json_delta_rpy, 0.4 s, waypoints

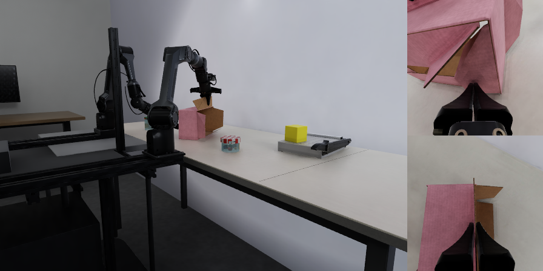R 430 6 174, 40 31 -86, 56 -83 -3, 3. L 259 40 61, 76 -38 -53, -61 -71 -35, 0. Camera -471 -1174 271, 58 79 -18, 80 -60 -1

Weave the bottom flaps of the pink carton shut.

{"right": {"position": {"x": -3.0, "y": 3.4, "z": 0.0}, "rotation": {"roll": 0.3, "pitch": 0.4, "yaw": 0.5}, "grip": 0.00}, "left": {"position": {"x": 8.2, "y": -10.1, "z": -1.2}, "rotation": {"roll": 0.3, "pitch": -0.1, "yaw": -0.4}}}
